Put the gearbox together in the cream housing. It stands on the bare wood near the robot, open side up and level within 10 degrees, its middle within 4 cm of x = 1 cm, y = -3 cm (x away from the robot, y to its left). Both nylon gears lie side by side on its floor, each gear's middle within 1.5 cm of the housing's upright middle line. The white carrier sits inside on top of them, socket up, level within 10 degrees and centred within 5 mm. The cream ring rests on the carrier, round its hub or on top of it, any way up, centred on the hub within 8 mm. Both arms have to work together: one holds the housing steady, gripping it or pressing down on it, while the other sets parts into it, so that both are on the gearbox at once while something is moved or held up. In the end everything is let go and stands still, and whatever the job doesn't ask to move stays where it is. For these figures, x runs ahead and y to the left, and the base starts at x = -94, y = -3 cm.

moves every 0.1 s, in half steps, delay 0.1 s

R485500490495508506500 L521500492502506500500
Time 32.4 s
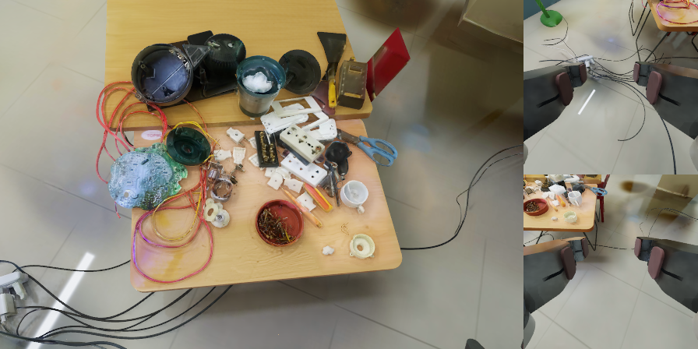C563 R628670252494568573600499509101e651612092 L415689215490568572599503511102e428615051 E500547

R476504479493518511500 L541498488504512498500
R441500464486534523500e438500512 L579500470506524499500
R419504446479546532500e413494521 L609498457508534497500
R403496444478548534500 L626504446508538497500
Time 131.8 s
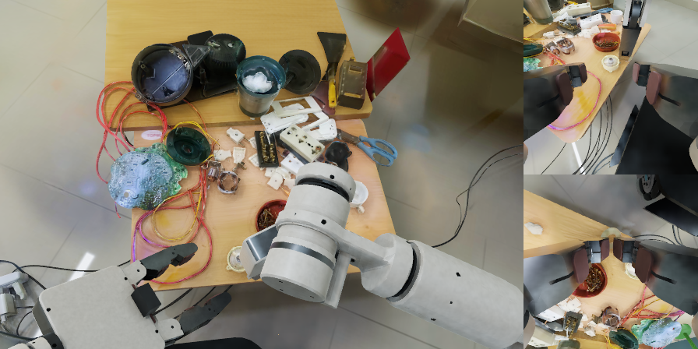C563 R527699293500600502411501455020e595600247 L494681282564561546558501419101e374615165 E500547

R500504496
R500504496 L502500500
R502504496500502500500 L504502502
R504502496500510500500 L510506505
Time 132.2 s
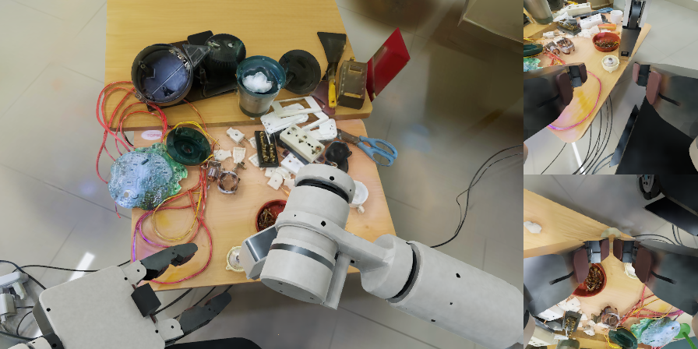C563 R527699293500600503411501455020e595600246 L494682282564561546558501419101e375615165 E500547

R505502494500518500500 L513506507
R505502490498522500500 L513506509
R507504489498526500500 L513508509
R507502491498526500500 L515508508
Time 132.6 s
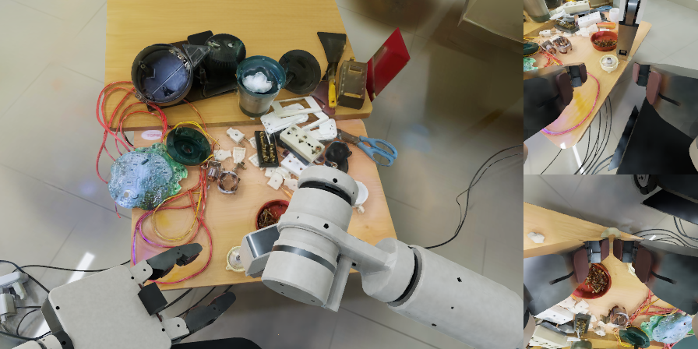C563 R528699292500600503404501471020e594602244 L497684283564561546558500419101e377615166 E500547

R507502489498524500500 L515508508
R507504491500522500500 L513508509
R507504491500518500500 L513508509
R503504492498510500500 L515508510
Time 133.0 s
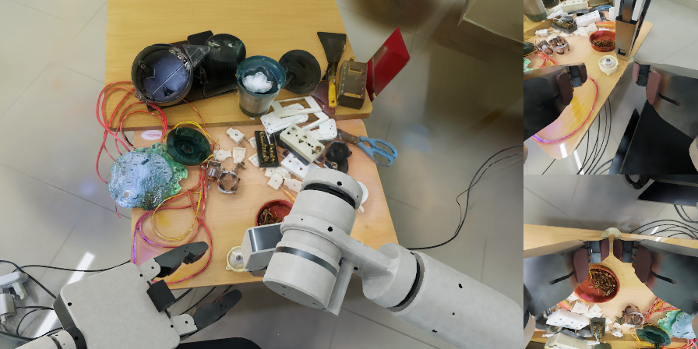C563 R529699291500600502401500486020e594603242 L500685284564561546558500419101e380616168 E500547

R500504496e493506489 L515508510
Re495506489 L515508510
R500502496 L513508507
L513508507
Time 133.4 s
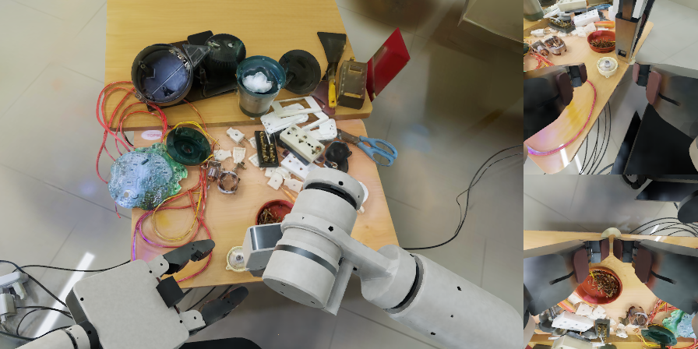C563 R530699291500600502401501488020e593604241 L502687286564561546558500419101e383616170 E500547

L515508510
R500504496 L515508510
R498504498 L515508510 B500500493
R500500500 L500500500 B500500500
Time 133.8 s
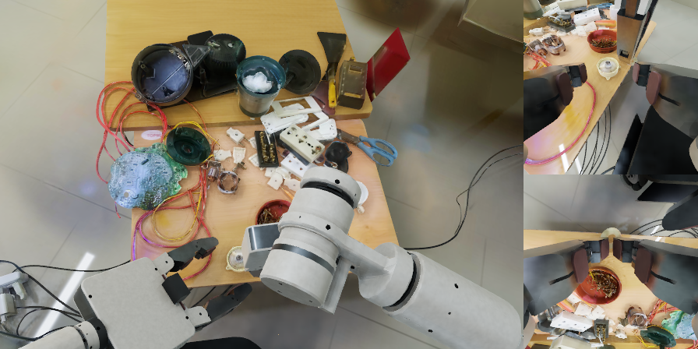C563 R529699291501600502401501487022e592604241 L504689288564562547559500419101e385616170 E500547

R500500500 L500500500
R499514492 L502502502
R502500496 L502502500
hold
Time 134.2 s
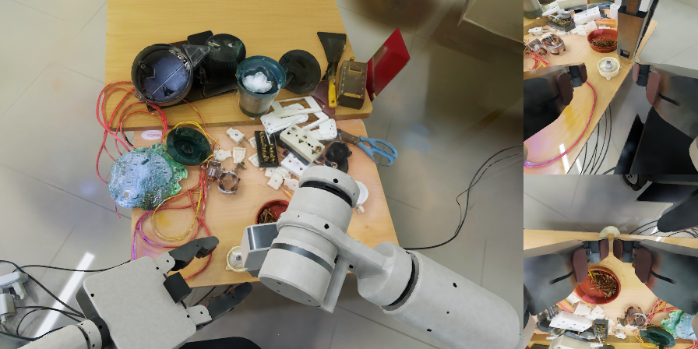C563 R529698290501600501401501487021e592604242 L504689288564562547559500419101e386616170 E500547

hold
hold
hold
hold
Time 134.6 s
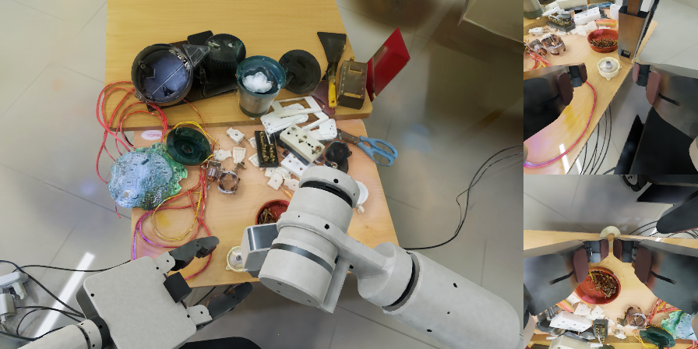C563 R529698290501600501401501487020e592604242 L504689288564562547559500419101e386616170 E500547

hold
hold
hold
hold
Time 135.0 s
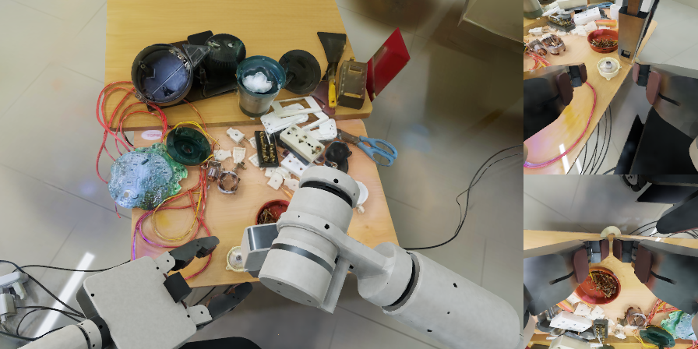C563 R529698290501600501401501487022e592604242 L504689288564561547559500419101e386616171 E500547

hold
hold
hold
hold
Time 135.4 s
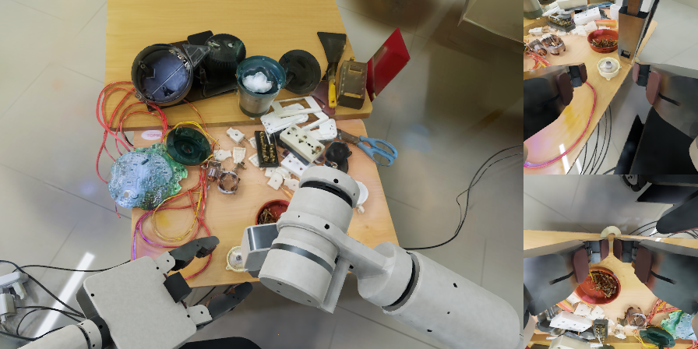C563 R529698290501600501401501487022e592604242 L504689288564561547559500419101e386616171 E500547

hold
hold
hold
hold
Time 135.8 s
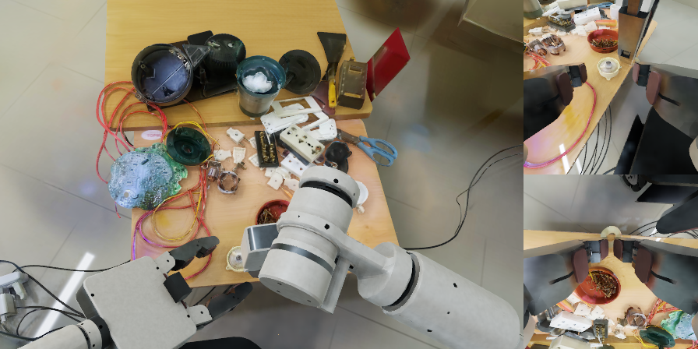C563 R529698290501600501401501487022e592604242 L504689288564561547559500419101e386616171 E500547

hold
hold
hold
hold
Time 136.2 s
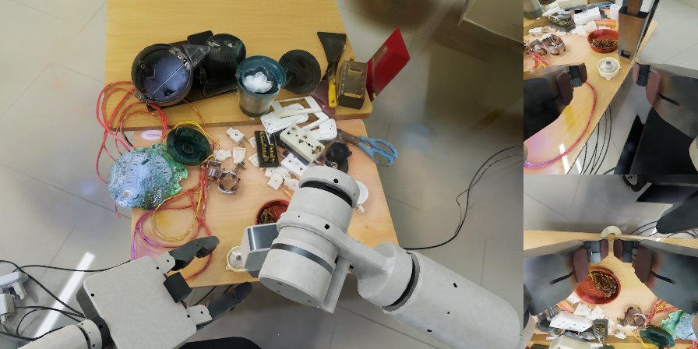C563 R529698290501600501401501487021e592604242 L504689288564561547559500419101e386616171 E500547

hold
hold
hold
hold
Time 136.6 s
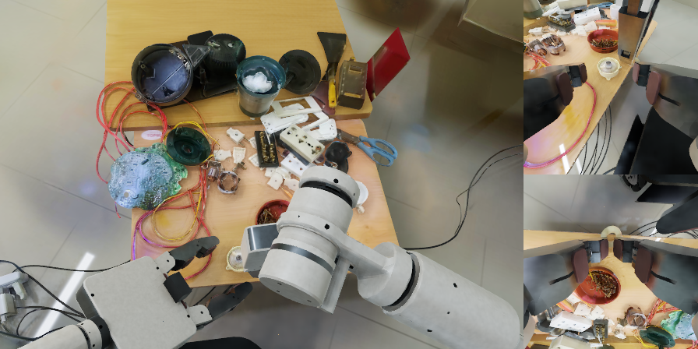C563 R529698290501600501401501487020e592604242 L504689288564561547559500419101e386616171 E500547

hold
hold
hold
hold
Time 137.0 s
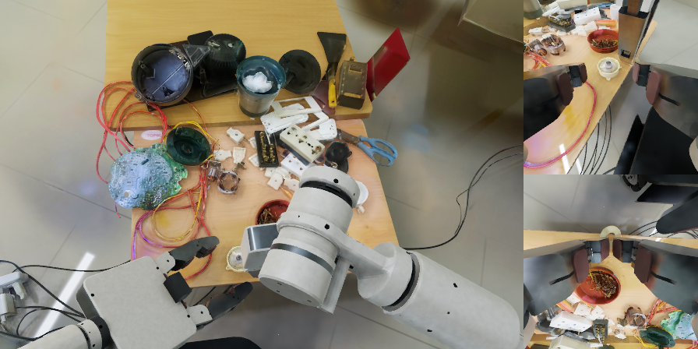C563 R529698290501600501401501487020e592604242 L504689288564561547559500419101e386616171 E500547

hold
hold
hold
hold
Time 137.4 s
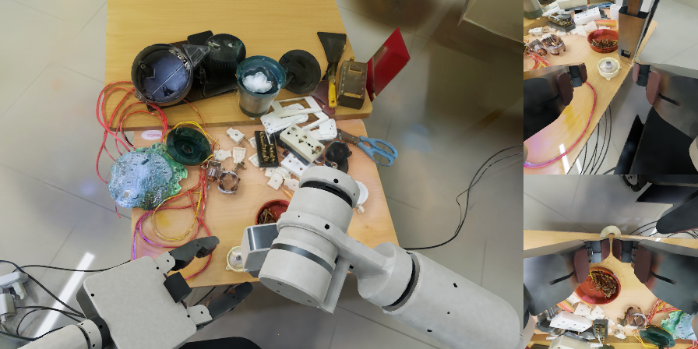C563 R529698290501600501401501487022e592604242 L504689288564561547559500419101e386616171 E500547

hold
hold
hold
hold
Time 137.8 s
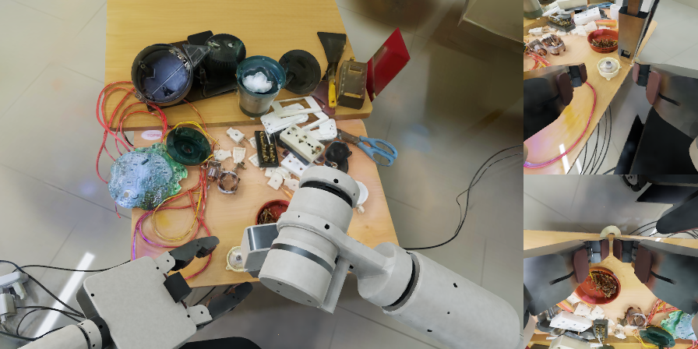C563 R529698290501600501401501487022e592604242 L504689288564561547559500419101e386616171 E500547

hold
hold
hold
hold
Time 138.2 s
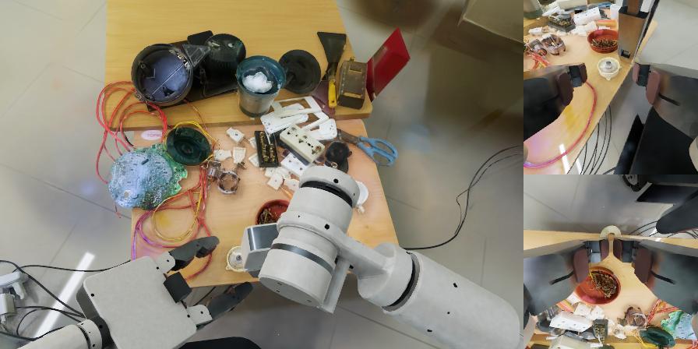C563 R529698290501600501401501487022e592604242 L504689288564561547559500419101e386616171 E500547

hold
hold
hold
hold
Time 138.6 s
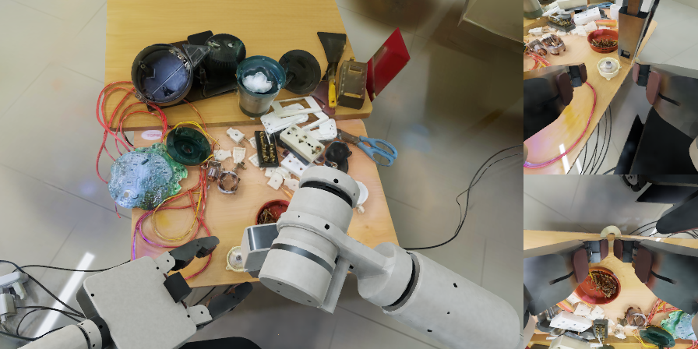C563 R529698290501600501401501487022e592604242 L504689288564561547559500419101e386616171 E500547

hold
hold
hold
hold
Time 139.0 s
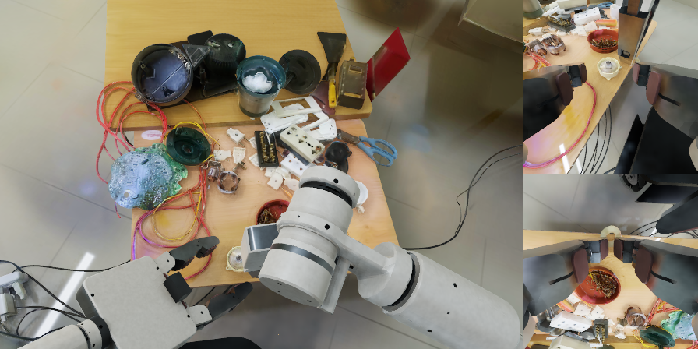C563 R529698290501600501401501487021e592604242 L504689288564561547559500419101e386616171 E500547

hold
hold
hold
hold
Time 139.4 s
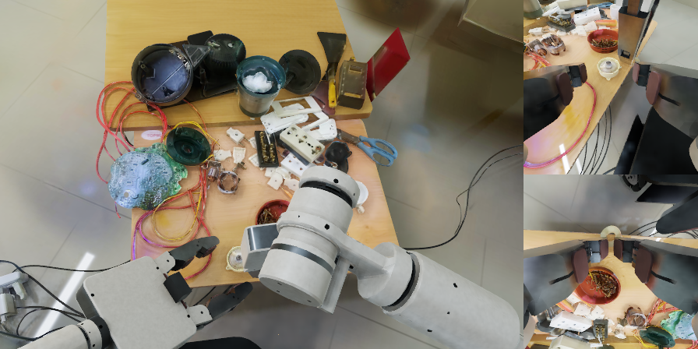C563 R529698290501600501401501487019e592604242 L504689288564561547559500419101e386616171 E500547

hold
hold
hold
hold
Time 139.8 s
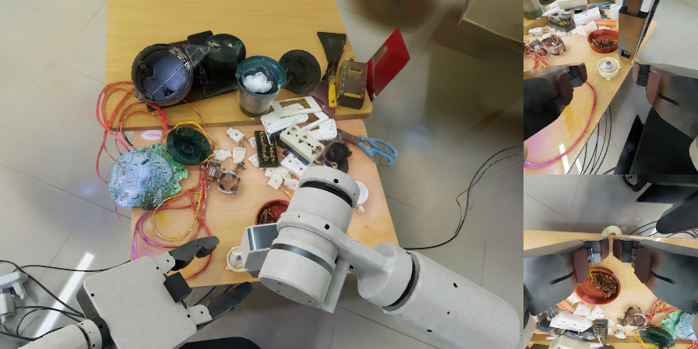C563 R529698290501600501401501487020e592604242 L504689288564561547559500419102e386616171 E500547

hold
hold
hold
R500502498
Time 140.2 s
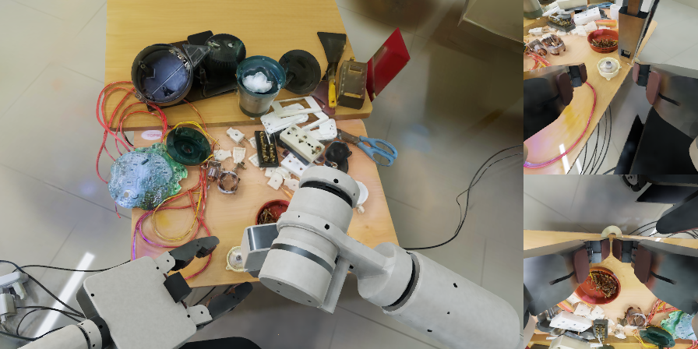C563 R529698290501600501401501487021e592604241 L504689288564561547559500419102e386616171 E500547

hold
R500502498
hold
hold
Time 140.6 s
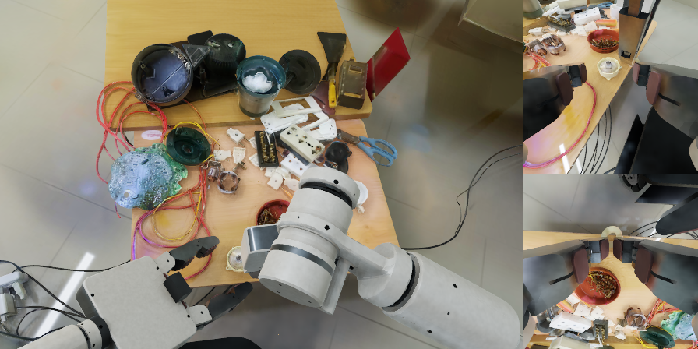C563 R529699290501600501401501487021e592604241 L504689288564561547559500419102e385616170 E500547

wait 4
R500498498 L496498498
R500496498 L491496495
R498492500 L479490491
R500490500 L467486486
R500486500 L462482483
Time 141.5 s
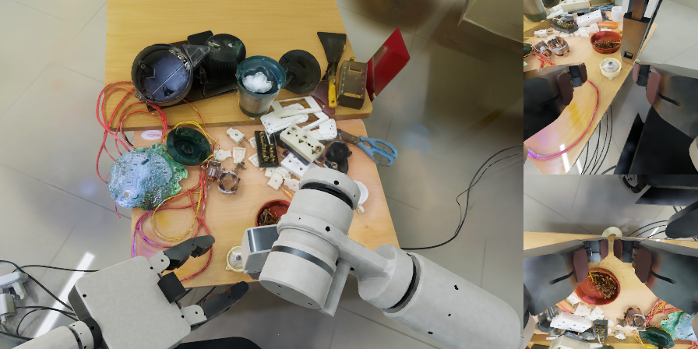C563 R529698289501600501401501487022e592604241 L500687288564561547559501420102e382616169 E500547

R500482498 L460482481
R499482492500500500540 L460484481
R502484486500502500540 L462484481
R503490478500504500540 L464484484
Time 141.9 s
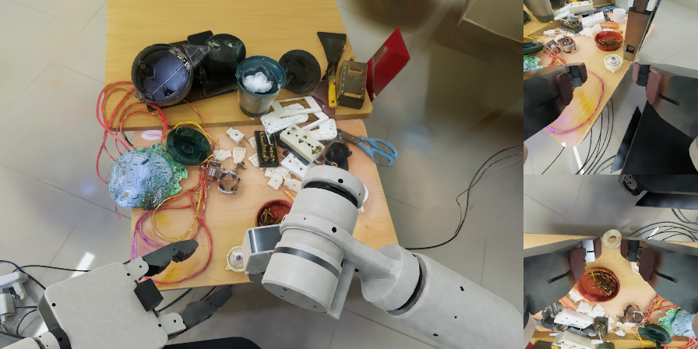C563 R529694288501600501401501487061e592604241 L492683284564561547559501419102e374615165 E500547

R502494470500504500540 L466486484
R502494470500504500524 L475490487
R502494470500504500506 L483492492
R501500472502504500500e500514468 L491496495
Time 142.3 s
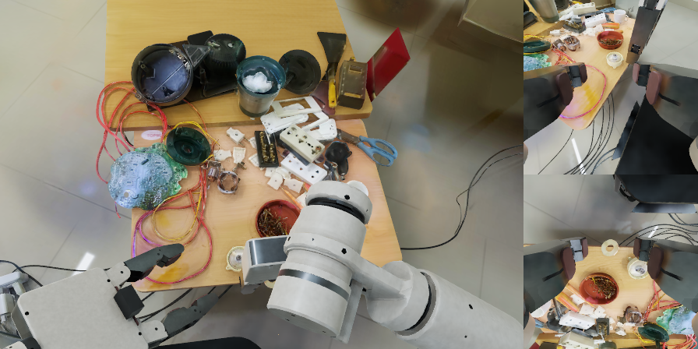C563 R529693282501600501400501491101e593606237 L486681281563562547560500420102e368614163 E500547

R501506474500504502500e498514466 L496500498
R500516482
R501524494
R502528498
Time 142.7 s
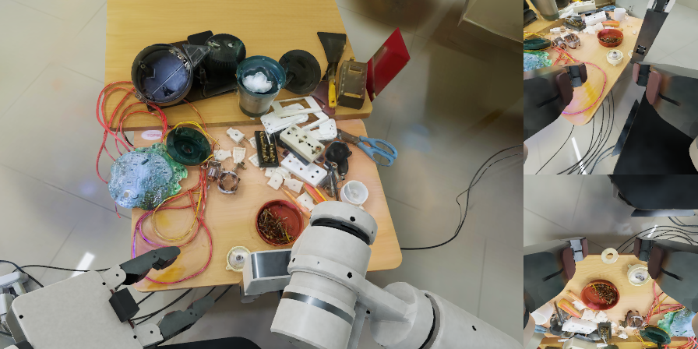C563 R529695278500600501400500493101e593608233 L486681280563562547559500419102e365613164 E500547

R502526500
R502518502
R502514502
R502508502
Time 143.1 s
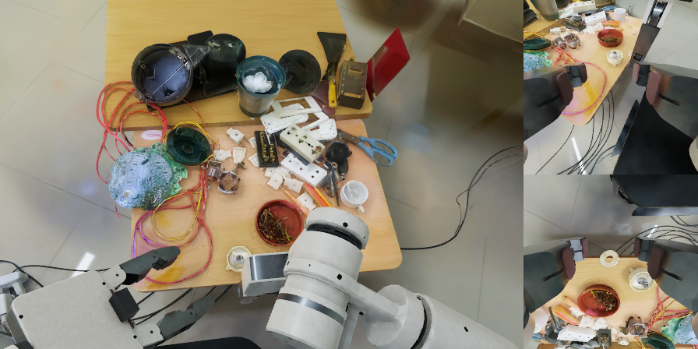C563 R529700279500600501400500493101e593608231 L486681280563562547559500419102e365613164 E500547

R500506502e493504493
Re493504493
hold
hold
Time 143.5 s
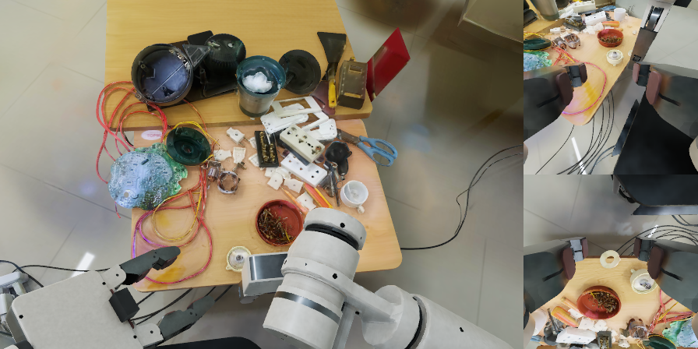C563 R530701279500600501400500492101e593608231 L486681280563562547559500420102e365613164 E500547

hold
R502500500
hold
R502500504
R503500506
R503498506
R501498506
R501500506
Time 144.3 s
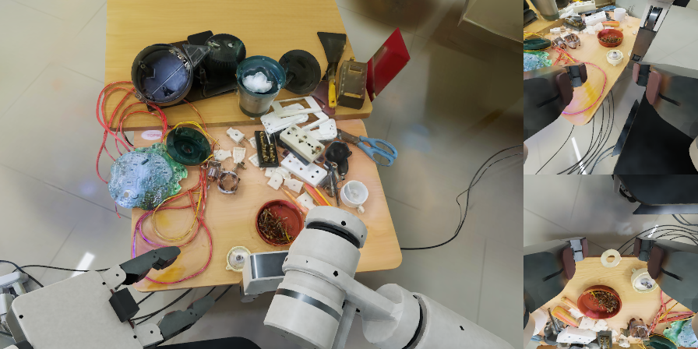C563 R530701280500600501400500492101e593608231 L486681280563562547559500420102e365613164 E500547

R503500506
R503500506
hold
hold
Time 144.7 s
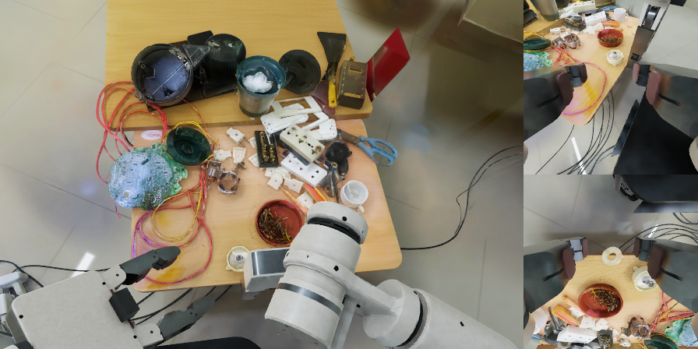C563 R530701281500600501400500492101e593608232 L486681280563562547559500420102e365613164 E500547

hold
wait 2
R500500500500500500463
R500500500500500500463
R500500502
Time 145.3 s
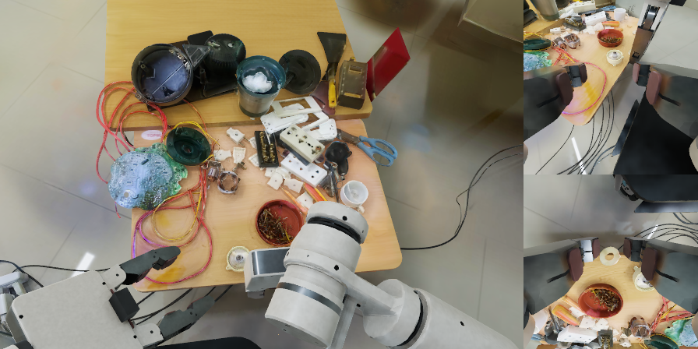C563 R531701281500600501400500492064e593608232 L486681280563562547559500420102e365613164 E500547

hold
R498500502
hold
R500500502502500500492
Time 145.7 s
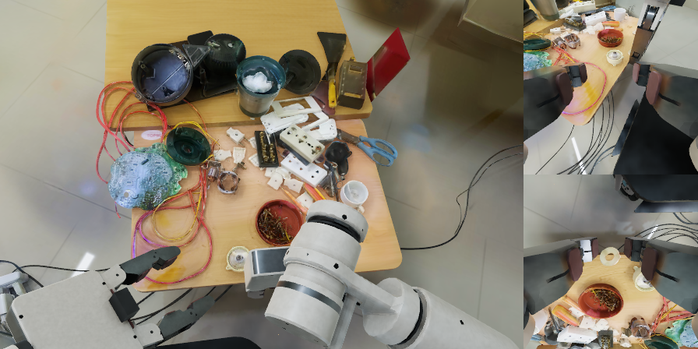C563 R531701281500600500400500492062e593608232 L486681280563562547559500420102e365613164 E500547

R500500502500500500492
hold
R500500504
R498500502502500500496
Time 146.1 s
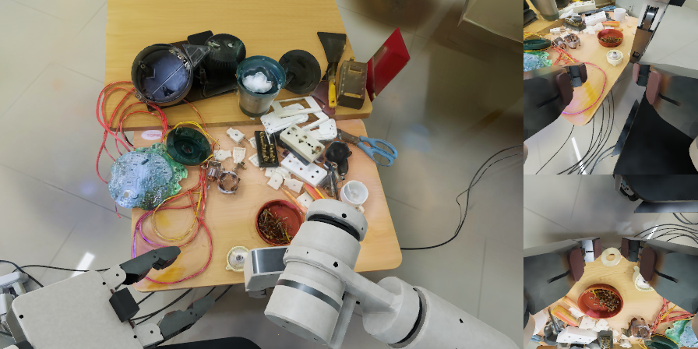C563 R530701281500600500400500492052e593608232 L486681280563562547559500419102e365613164 E500547

hold
hold
hold
R500500500500500500496
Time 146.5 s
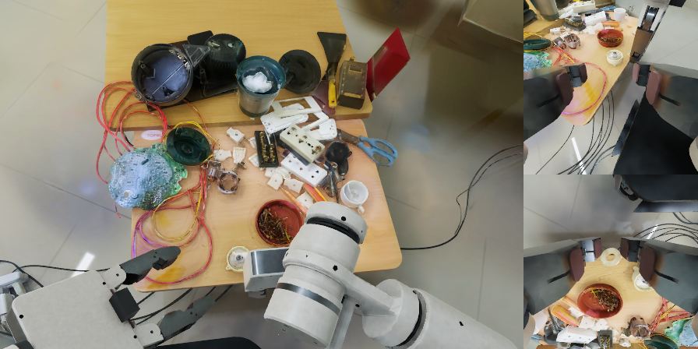C563 R530701281500600501400500493046e593608232 L486681280563562547559500419102e365613164 E500547

hold
R500500500500500500510
hold
R500500500500500500506
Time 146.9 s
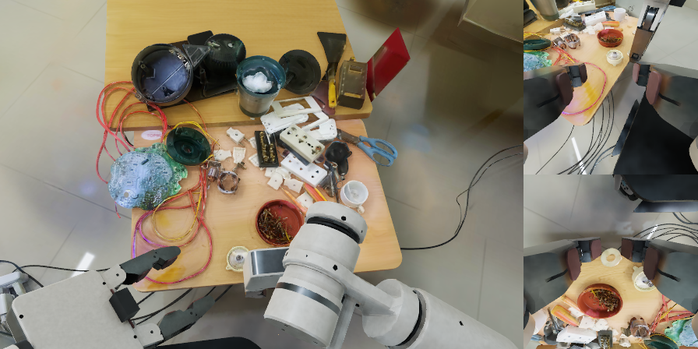C563 R530701281500600501400500492041e593608232 L486681280563562547559500419102e365613164 E500547

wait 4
R500498500
R500496498
R500494496
R500490498
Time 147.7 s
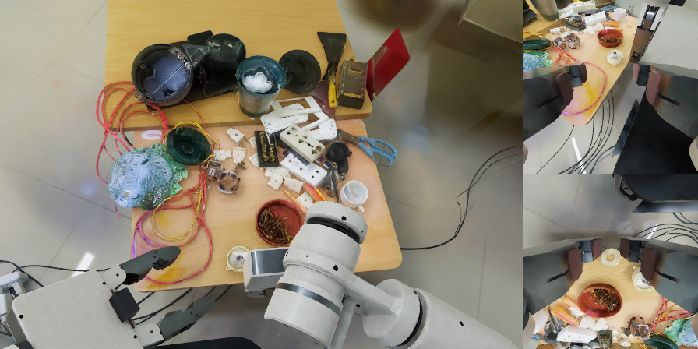C563 R530700281500600501400500492040e593608232 L486681280563562547559500419102e365613164 E500547

R500488498
R500484498
R498482500
R498488502
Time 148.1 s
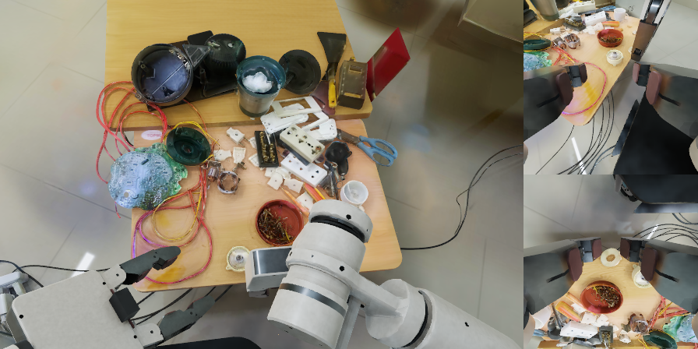C563 R531697281501600501400501492040e593608232 L486681280563562547559500419102e365613164 E500547

R500492500
hold
hold
hold
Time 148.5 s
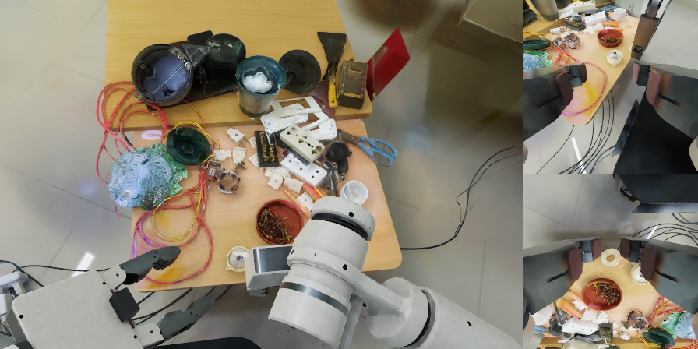C563 R531696281500600501400500492040e592608233 L486681280563562547559500419102e365613164 E500547

hold
R498494504
R495488505
R493474511
R490466513
R478468518494500499500
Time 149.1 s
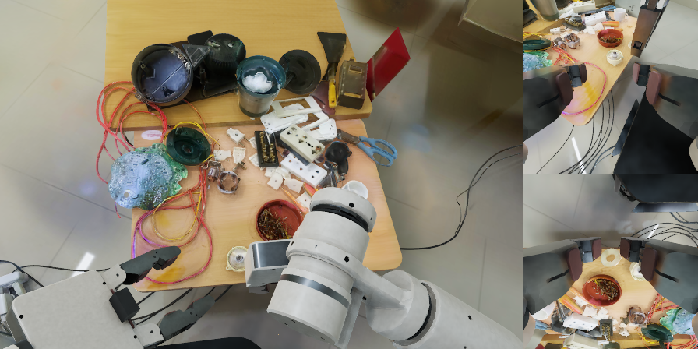C563 R530692283501600501400501493040e589606236 L486681280563562547559500419102e365613164 E500547

R468474516490500499500
R453478521486500498500
R445486520480500500500
R441486523480500500500
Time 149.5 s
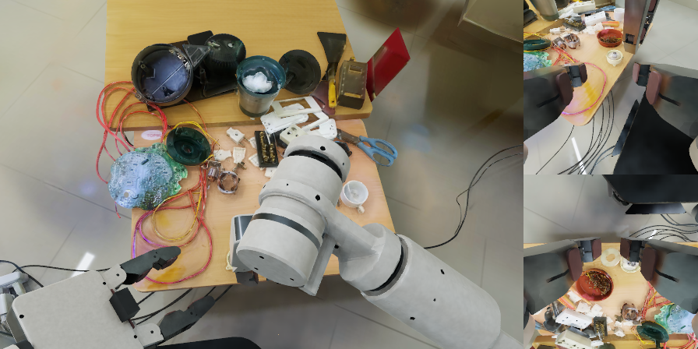C563 R521688286502599489400501493040e579600246 L486681280563562547559500419102e365613164 E500547

R441486523480500498500
R452492519484500498500
R464498514488500499500
R483508504494500499500
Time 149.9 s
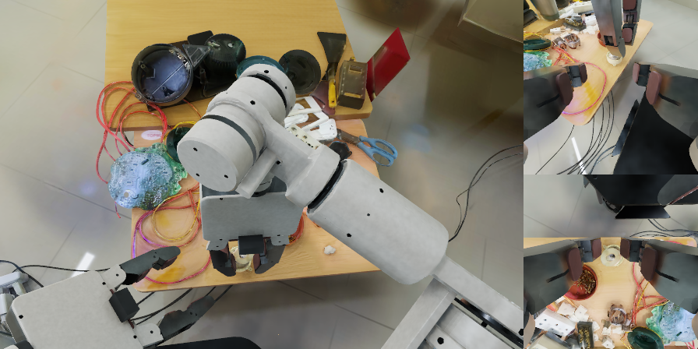C563 R512687289503597477400502492040e567591257 L486681280563562547559500420102e365613164 E500547

R494510499e510490515
R502512496e521496513
R510512497
R504506498
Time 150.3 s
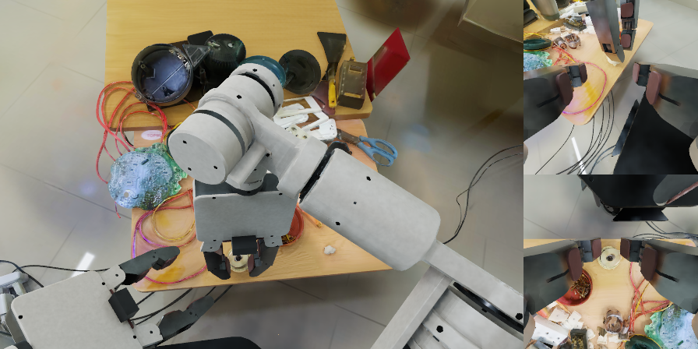C563 R511689288503597476400501492040e567588259 L486681280563562547560500420102e365613163 E500547

R502504498
hold
Re509494509
Re509494509
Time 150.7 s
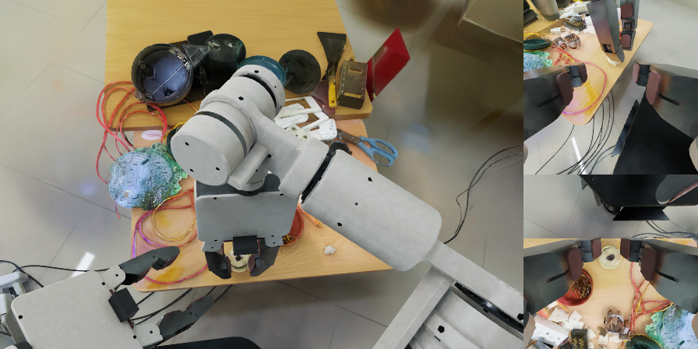C563 R511690288503597476400501492040e567589260 L486681280563562547560500420102e365613163 E500547

R504500502
hold
hold
hold
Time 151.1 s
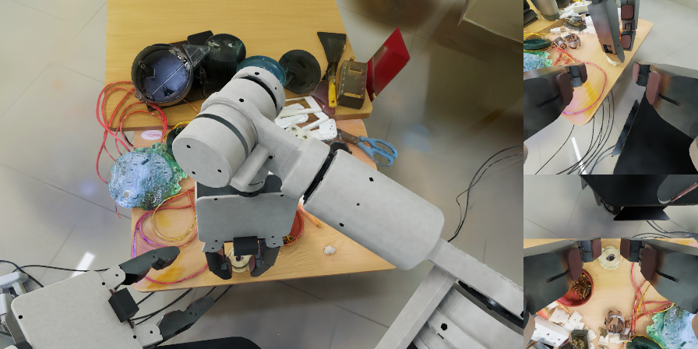C563 R511690288503597477400501492040e568588260 L486681280563562547560500420102e365613163 E500547

hold
hold
hold
R498500502
R498500504
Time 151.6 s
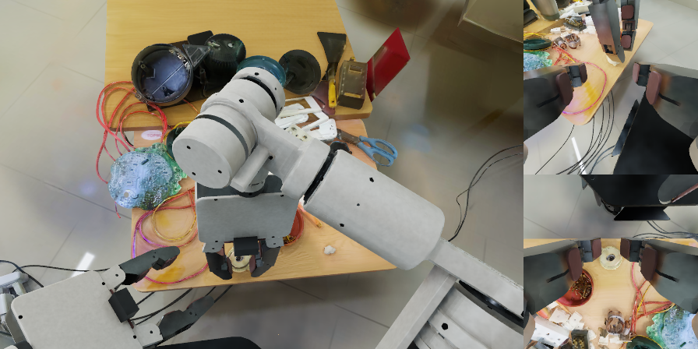C563 R511690288503597477400501492040e568588260 L486681280563562547560500420102e365613163 E500547

R497498506
R497500508
R497502506e508486517
R500502504e510486517
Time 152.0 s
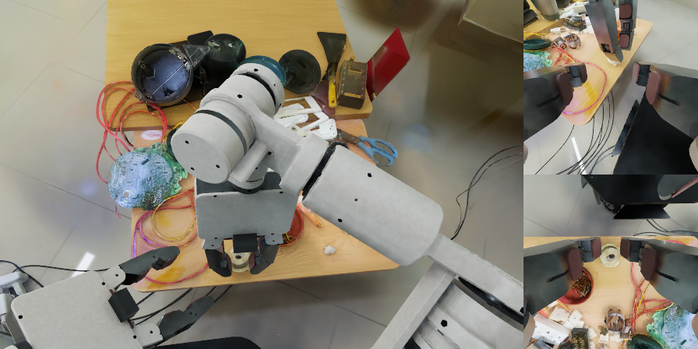C563 R510690289503597476400501492040e568587261 L486681280563562547559500420102e365613163 E500547

R507504505
R504506498
R502504498
R500504498
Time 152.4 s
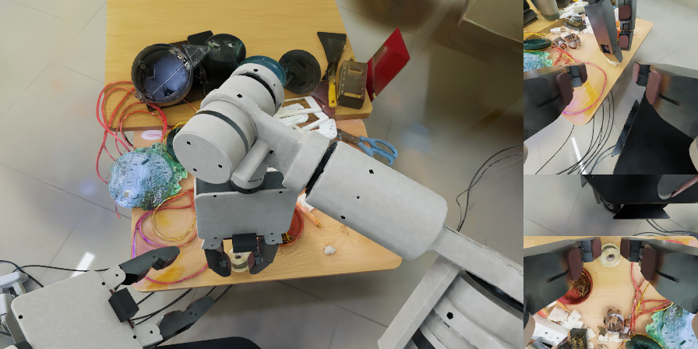C563 R511690289503597476400501492040e569586263 L486681280563562547559500420102e365613163 E500547

hold
Re507494509
Re507494509
R504500502
hold
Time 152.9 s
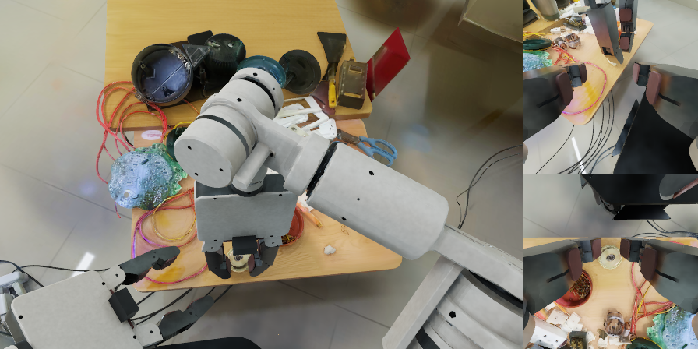C563 R511691289503597476400501492040e570586263 L486681280563562547559500420102e365613163 E500547

hold
hold
hold
hold
